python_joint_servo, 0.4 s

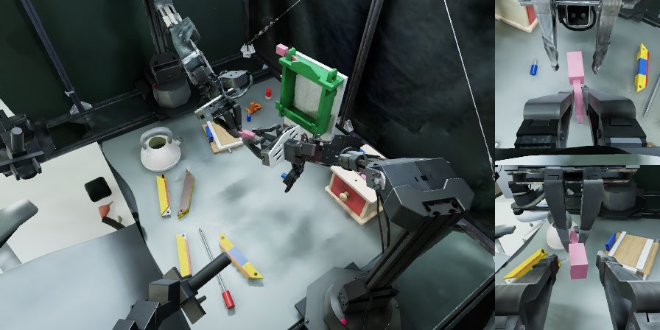R joints -25 -2 42 106 48 59, 28 -21 199, -39 87 -28, 92 36 -17, 37. L joints -4 -6 26 29 28 -52, 10 13 193, 16 -70 -69, -91 -38 17, 7. Camera -311 -529 794, 35 55 -76, 84 -55 -1
right.servo_j([-0.431, -0.036, 0.741, 1.849, 0.830, 1.030])
right.gripper.move(0.037)
left.servo_j([-0.075, -0.101, 0.458, 0.499, 0.482, -0.916])
left.gripper.move(0.007)

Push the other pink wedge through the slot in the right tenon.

right.servo_j([-0.420, -0.034, 0.734, 1.854, 0.825, 1.026])
right.gripper.move(0.038)
left.gripper.move(0.000)
